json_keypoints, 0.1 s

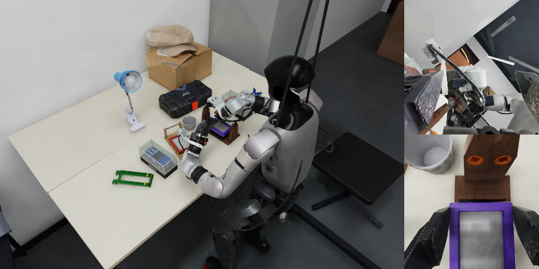R 355 -26 47, 58 6 -81, 7 -100 -2, 65. L 279 98 176, 28 -81 51, -64 24 73, 80. Camera -321 718 961, 50 -50 -71, -70 -71 0
{"right": {"points": [285.3, -33.5, 144.5, 352.3, 16.4, 48.4, 358.5, -68.5, 46.4]}, "left": {"points": [246.0, 195.7, 114.3, 247.3, 110.3, 212.4, 311.7, 86.3, 139.3]}}

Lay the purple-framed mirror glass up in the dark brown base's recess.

{"right": {"points": [290.9, -35.8, 139.6, 360.2, -9.3, 42.8, 362.7, -53.1, 42.5]}, "left": {"points": [246.1, 195.6, 114.3, 247.4, 110.2, 212.3, 311.7, 86.2, 139.5]}}
